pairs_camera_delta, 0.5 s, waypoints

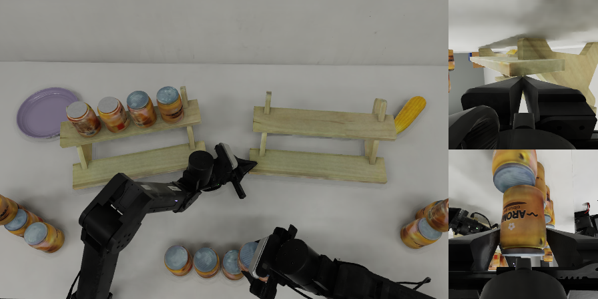R 62 238 712, -61 6 79, -45 79 -42, 65. L 82 42 926, 88 -24 41, -41 -81 42, 0. Camera 892, -1 -47 -88

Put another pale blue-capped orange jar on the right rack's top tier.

R: position x=+32 y=-92 z=-11 rotation rx=+0.8 ry=+4.2 rz=+8.1 grip=-21 | L: position x=-3 y=+8 z=+10 rotation rx=-2.2 ry=-2.3 rz=+0.3
